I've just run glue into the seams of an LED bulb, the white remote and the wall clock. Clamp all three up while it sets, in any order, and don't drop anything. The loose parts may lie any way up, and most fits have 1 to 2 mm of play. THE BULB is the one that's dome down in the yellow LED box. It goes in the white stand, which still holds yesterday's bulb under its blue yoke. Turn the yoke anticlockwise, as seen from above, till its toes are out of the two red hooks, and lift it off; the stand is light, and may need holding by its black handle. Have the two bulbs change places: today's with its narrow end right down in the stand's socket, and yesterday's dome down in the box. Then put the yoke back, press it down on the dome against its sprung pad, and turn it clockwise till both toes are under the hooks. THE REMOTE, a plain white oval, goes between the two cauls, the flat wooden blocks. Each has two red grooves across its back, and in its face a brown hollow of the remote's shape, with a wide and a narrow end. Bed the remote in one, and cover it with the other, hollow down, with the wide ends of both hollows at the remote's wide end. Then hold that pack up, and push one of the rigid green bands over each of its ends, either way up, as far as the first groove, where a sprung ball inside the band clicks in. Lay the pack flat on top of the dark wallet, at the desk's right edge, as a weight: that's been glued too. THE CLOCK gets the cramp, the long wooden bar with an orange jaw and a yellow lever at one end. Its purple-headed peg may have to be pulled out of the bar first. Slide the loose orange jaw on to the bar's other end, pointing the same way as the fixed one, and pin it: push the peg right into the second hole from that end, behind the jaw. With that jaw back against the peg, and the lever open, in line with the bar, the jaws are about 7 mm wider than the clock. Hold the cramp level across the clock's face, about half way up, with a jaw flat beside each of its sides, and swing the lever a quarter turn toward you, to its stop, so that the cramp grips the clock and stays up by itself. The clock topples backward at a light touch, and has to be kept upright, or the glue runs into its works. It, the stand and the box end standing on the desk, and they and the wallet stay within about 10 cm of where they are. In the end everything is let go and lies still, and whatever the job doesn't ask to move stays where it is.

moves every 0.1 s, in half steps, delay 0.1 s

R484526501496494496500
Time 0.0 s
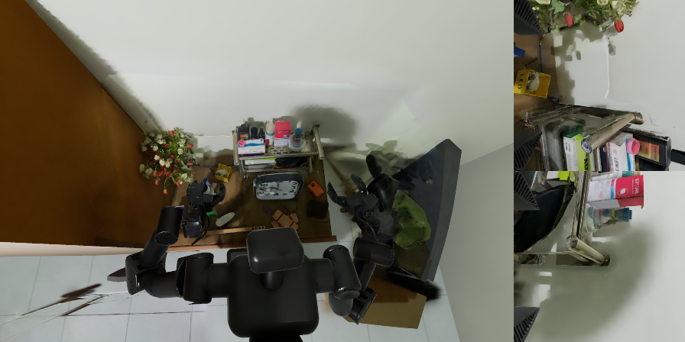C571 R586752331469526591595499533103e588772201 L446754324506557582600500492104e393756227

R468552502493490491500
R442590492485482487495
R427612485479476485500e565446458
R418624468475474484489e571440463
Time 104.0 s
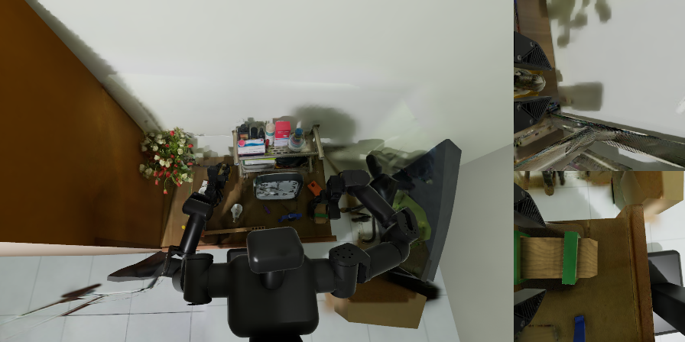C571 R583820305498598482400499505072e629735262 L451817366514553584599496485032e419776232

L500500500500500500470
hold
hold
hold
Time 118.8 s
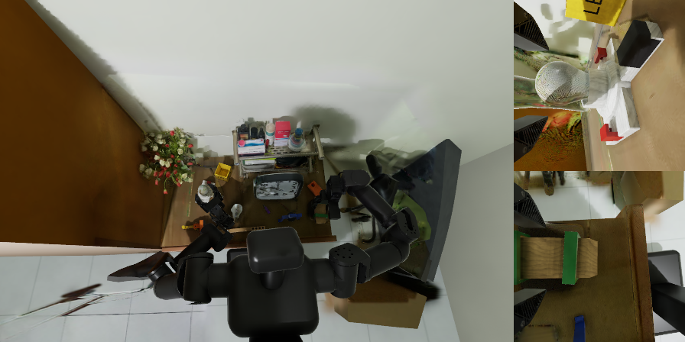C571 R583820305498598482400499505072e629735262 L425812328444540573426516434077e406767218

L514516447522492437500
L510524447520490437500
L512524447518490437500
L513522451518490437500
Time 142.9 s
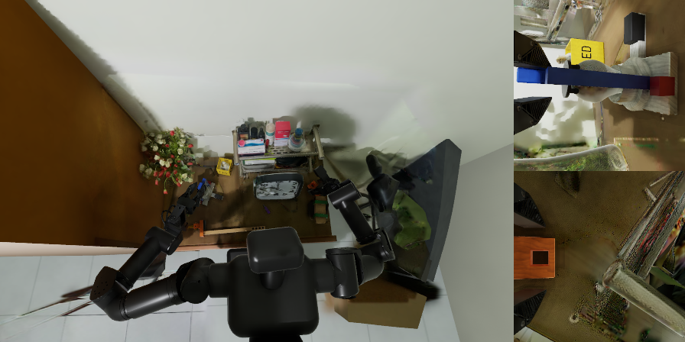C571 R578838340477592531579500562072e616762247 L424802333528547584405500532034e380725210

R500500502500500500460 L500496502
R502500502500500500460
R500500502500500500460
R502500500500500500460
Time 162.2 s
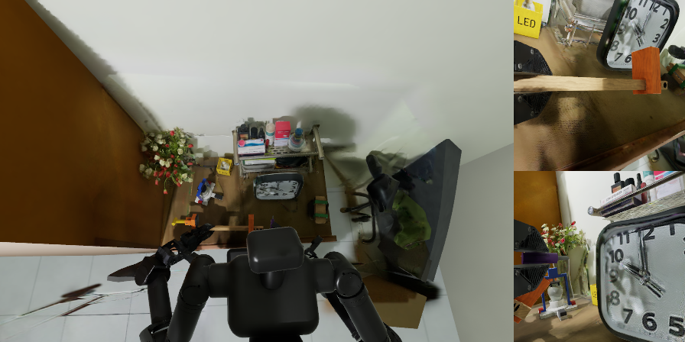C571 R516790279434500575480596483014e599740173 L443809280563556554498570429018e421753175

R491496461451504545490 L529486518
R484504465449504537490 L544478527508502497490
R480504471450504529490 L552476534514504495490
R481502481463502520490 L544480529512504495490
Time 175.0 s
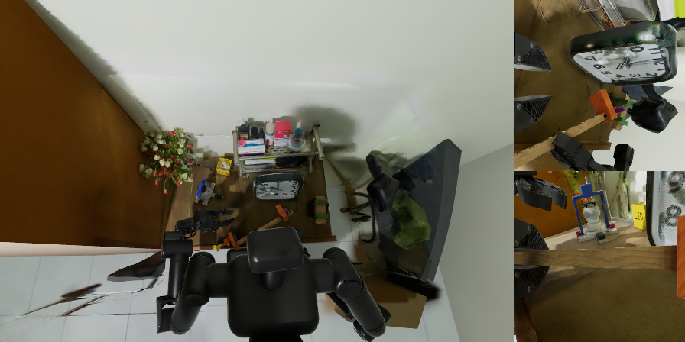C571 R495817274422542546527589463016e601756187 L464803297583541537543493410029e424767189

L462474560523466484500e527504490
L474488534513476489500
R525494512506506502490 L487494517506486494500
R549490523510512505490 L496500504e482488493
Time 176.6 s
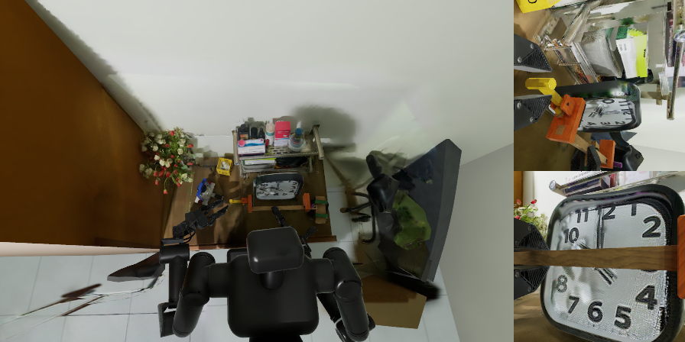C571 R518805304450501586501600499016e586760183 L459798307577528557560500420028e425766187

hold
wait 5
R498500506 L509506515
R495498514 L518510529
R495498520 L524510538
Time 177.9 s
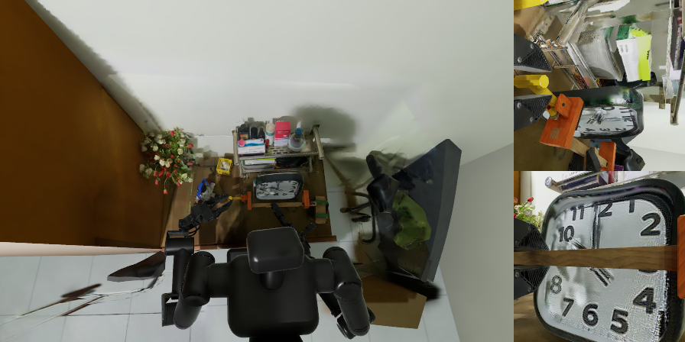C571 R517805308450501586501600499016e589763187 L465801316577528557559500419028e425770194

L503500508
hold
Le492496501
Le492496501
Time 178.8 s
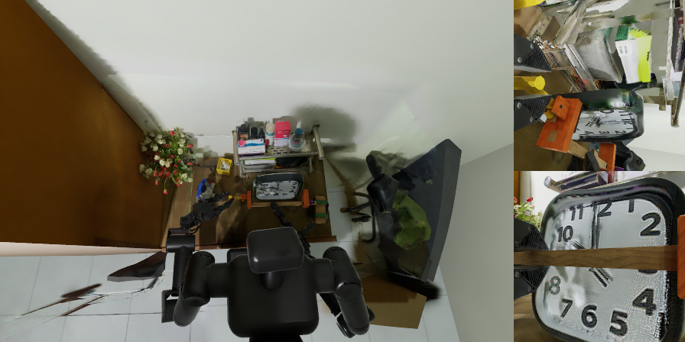C571 R517805309450501586501600499016e588764188 L466802317578527557559500419028e424771197

R504498532 L502496532
R502498534 L500496534
R500500534e510518531 L498498536
R502500534e512518533 L498498536
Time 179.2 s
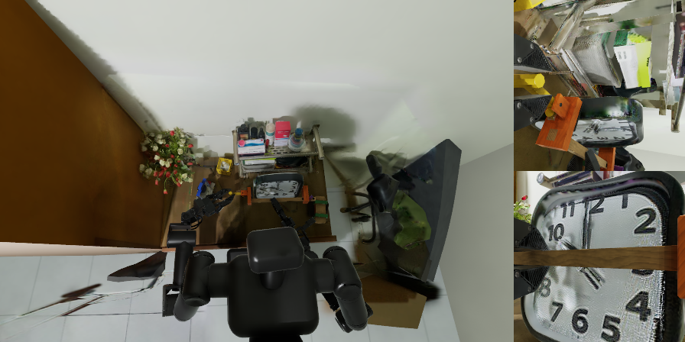C571 R518805316450501587501600499016e589767192 L466802324578527557559500419028e423773201

R498498530 L498496534
R498498530 L498496532
R499500518 L499498520
R500500506 L497498508
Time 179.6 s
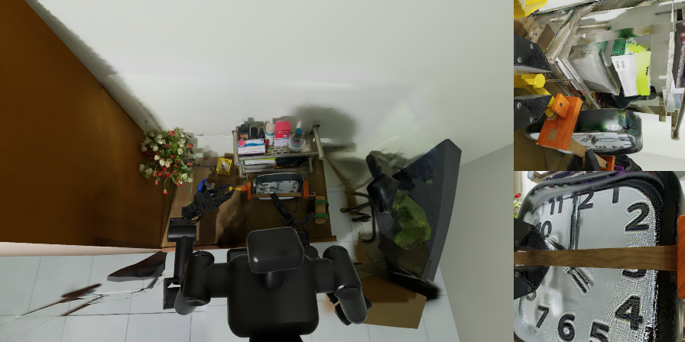C571 R517805321450501586501600499016e589769197 L466801329578527557559500419028e423775206

hold
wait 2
L501502484500490498500
R500500500 L504502464500478498500
R498500500 L515504449498470498500
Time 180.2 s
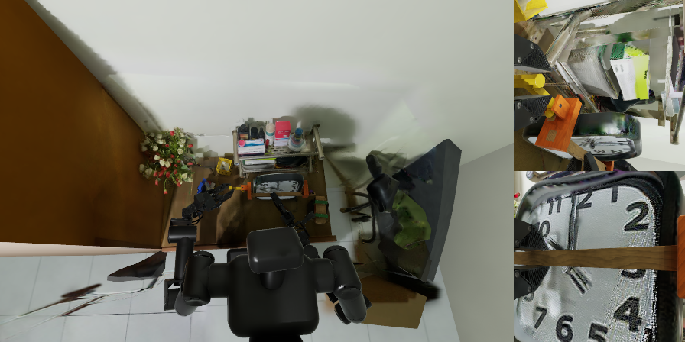C571 R517805321450501586501600499016e589770197 L465801327573527563565501424028e426773200

R496500500 L522504443498468498500
L532504446498470498500e534456408
R496498502e511500509 L539504451496472496500e519452421
R496498502e511500511 L543504457496480498500
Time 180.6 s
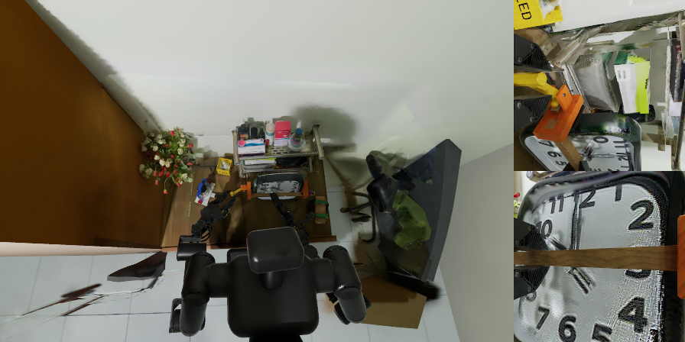C571 R517805321450501587501600499016e589770197 L469801319555527579582501443028e434768184

R494498500 L540504469498482498500
R496498500 L535500480498484496500e498476472
R496498500 L539500481498484496500e481478481
R494498500 L543500481498488500500
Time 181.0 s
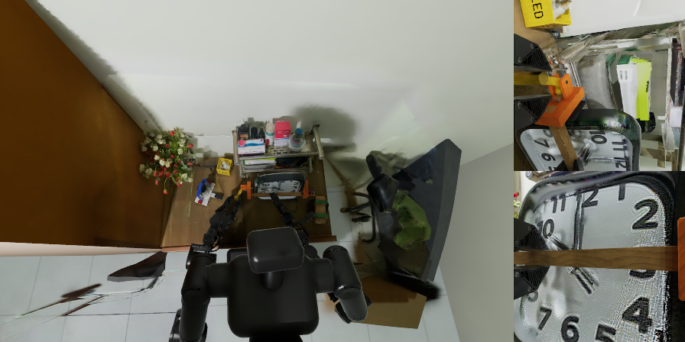C571 R517805321450501587501600499016e590770198 L473802316542527587590501456028e437763177

R494498500 L547500485498488496500
R494498500 L541500493500486496500e498496496
R494498498 L536498494500486496500e486498503
R496500498 L531500492
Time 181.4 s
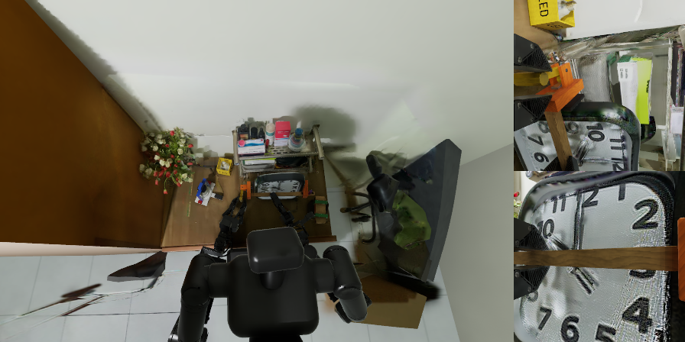C571 R516805321450501587501600499016e590770198 L480802314532527591594500466028e438761175

Re508500507 L516498495
Re508500507 L506500498
L506500498
L506500498
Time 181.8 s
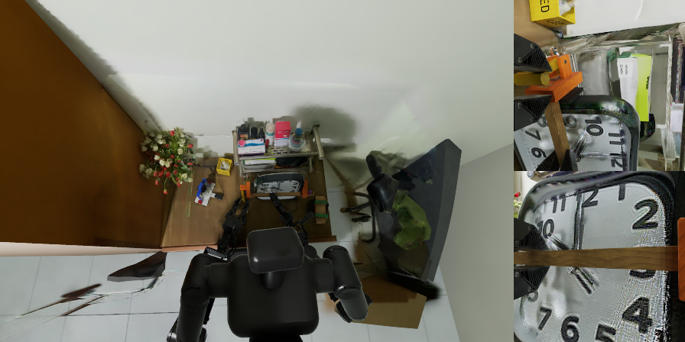C571 R516805321450501586501600499016e591770199 L481802314532527591594500467028e437761175

L506500498
L506500498
L504500498
L504500498
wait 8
R498500500500500500529 L494496494
R498500500500500500529 L487494489
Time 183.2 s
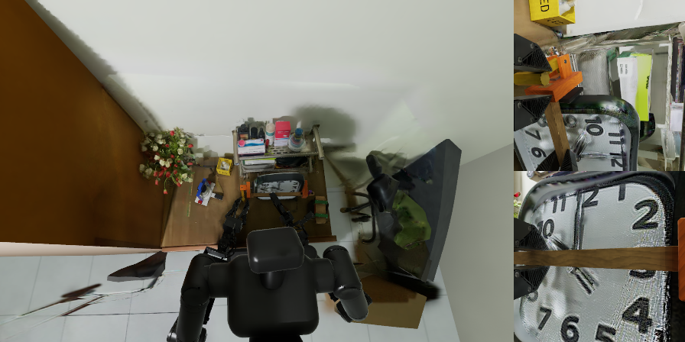C571 R516805321450501586501600500019e591770199 L482802313533527590594499466028e435760175

R500500500500500500524 L478490476e461472487
R506506500498502498510 L470488466e455462481
R515506483 L467484460
R524504466 L459478459
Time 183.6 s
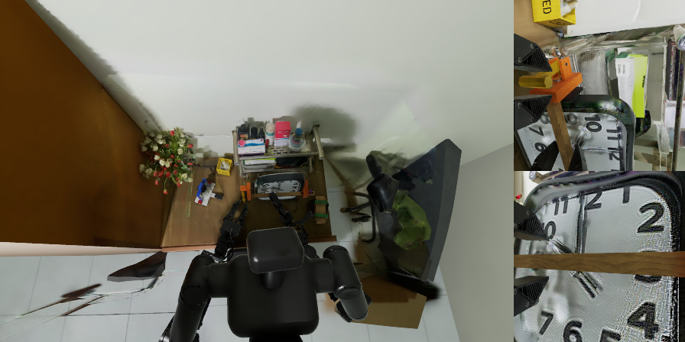C571 R516804320450501586501600500044e592769197 L478799307534526590594498465028e430754172

R534504446 L458478467
R538504436 L464484471
R538508438 L477490484
R534506444 L486496495
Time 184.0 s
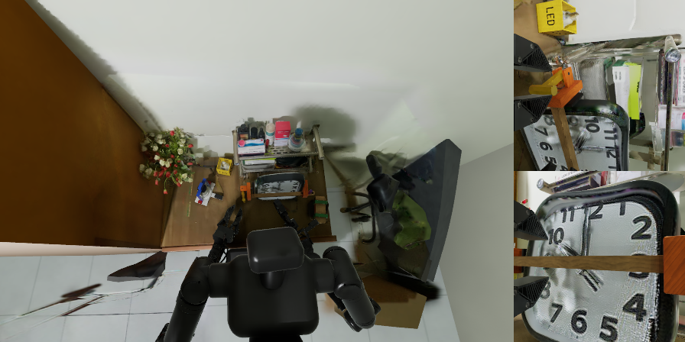C571 R523804309450500586501600500044e597763192 L473795301534527590594499465028e427747167

R520506467 L492498501
R509504489 L492498503
R504500500 L492498503
L492496503
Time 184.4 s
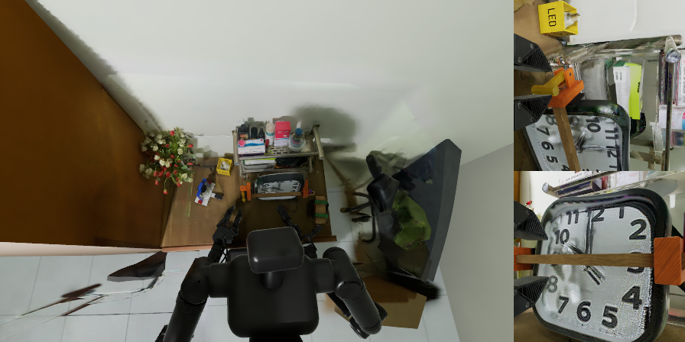C571 R525804305450501586501600500044e599759189 L473795301534527590594499465028e427746167

L494498504
L496498502
hold
hold
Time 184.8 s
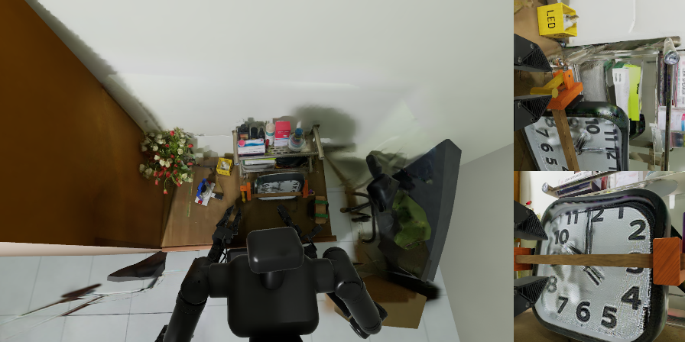C571 R525804305450501587501600500044e599759189 L472795301533526590594499466028e427746167

hold
hold
hold
hold
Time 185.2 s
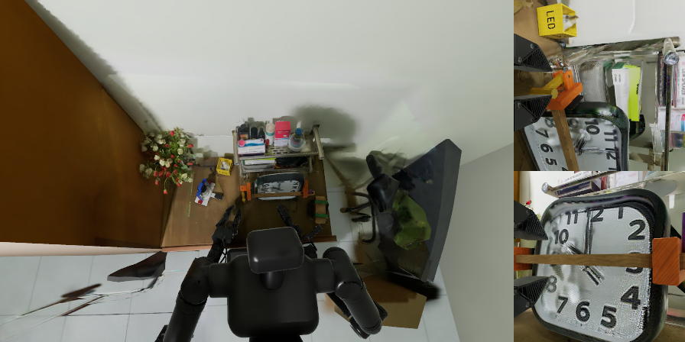C571 R525804305450501587501600499044e599759189 L472795301533526591594499466028e427746167

hold
hold
hold
hold
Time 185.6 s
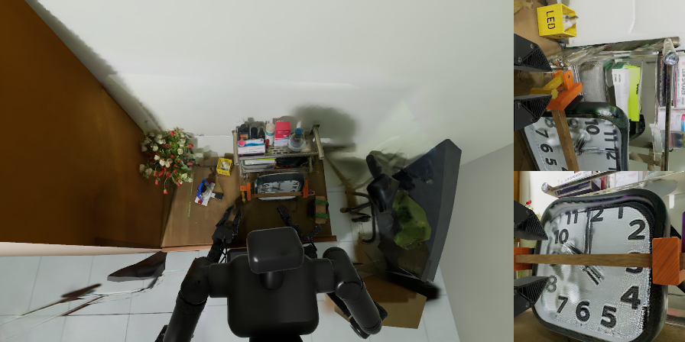C571 R525804305450501587501600499044e599759189 L472795301533526591594499466028e427746167

hold
hold
hold
hold
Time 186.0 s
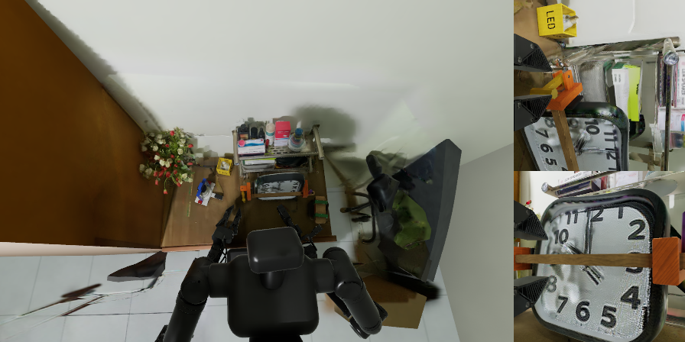C571 R525804305450501587501600499044e599759189 L472795301533526591594499466028e427746167

done
